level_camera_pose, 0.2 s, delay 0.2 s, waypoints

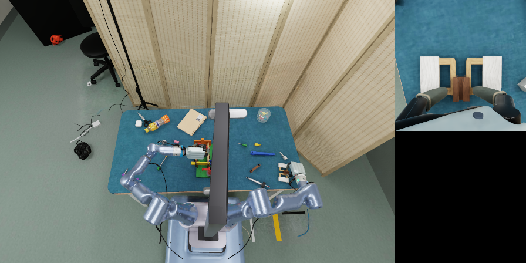R 601 1362 454, -25 97 5, 19 0 98, 35, tips -6 68 134, -4 126 142, -12 86 85, -30 86 81, -49 91 78. L 17 1151 544, 39 52 76, 90 -2 -44, 65, tips -8 54 136, -7 138 145, 5 86 85, 23 87 81, 41 93 78. Camera 1403, -1 87 49, 100 1 0
R650840363475597505519500598035t500500500i500500500m500500500r500500500l500500500 L504788386539552576590498456065t500500500i500500500m500500500r500500500l500500500

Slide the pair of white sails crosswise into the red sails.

R650842364475597505519500598041t500501500i500499500 L504788386539552576590498456021
